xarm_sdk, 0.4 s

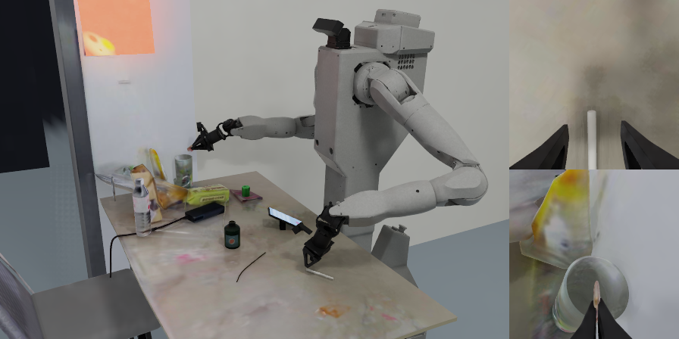R 543 -550 205, 82 -32 -47, -16 -92 35, 2. L 358 349 39, 21 -31 -93, -83 -56 1, 41. Camera 1059 1694 926, -33 -88 -34, -94 35 0
right.set_servo_cartesian([542.7, -550.3, 205.1, 143.3, -53.8, 21.2])
right.set_gripper_position(16)
left.set_servo_cartesian([357.5, 349.3, 38.7, 179.6, -21.9, -55.5])
left.set_gripper_position(386)

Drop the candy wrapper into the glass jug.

right.set_servo_cartesian([559.7, -565.7, 189.9, 143.0, -53.9, 21.7])
right.set_gripper_position(0)
left.set_servo_cartesian([360.9, 349.9, 19.8, 180.0, -22.3, -55.5])
left.set_gripper_position(387)
